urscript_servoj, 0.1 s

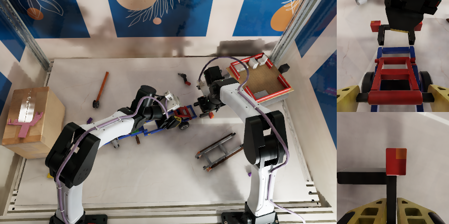R joints 14 123 95 -47 -1 -6, 452 -188 39, 24 9 -97, 34 -94 0, 8. L joints -32 118 75 4 30 24, 407 -50 86, 31 -77 -56, -93 -35 -2, 67. Camera -37 -10 905, 48 -1 -88, -2 -100 0
servoj([0.2363, 2.1520, 1.6571, -0.8205, -0.0230, -0.1048]) # right
rq_move(232) # right
servoj([-0.5652, 2.0661, 1.3067, 0.0753, 0.5158, 0.4211]) # left
rq_move(71) # left

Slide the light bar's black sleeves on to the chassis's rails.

rq_move(255) # right
servoj([-0.5643, 2.0712, 1.3087, 0.0579, 0.5177, 0.4216]) # left
rq_move(182) # left
